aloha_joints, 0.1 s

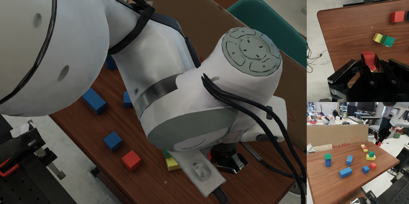R joints 1 28 -12 -118 12 146 -17, 577 -119 106, 0 2 -100, 6 100 2, 29. Camera 328 -243 792, 31 36 -88, 75 -66 0
[0.009, 0.496, -0.217, -2.067, 0.204, 2.554, -0.290, 0.33]

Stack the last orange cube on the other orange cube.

[0.150, 0.318, -0.239, -2.356, 0.142, 2.670, -0.174, 0.00]
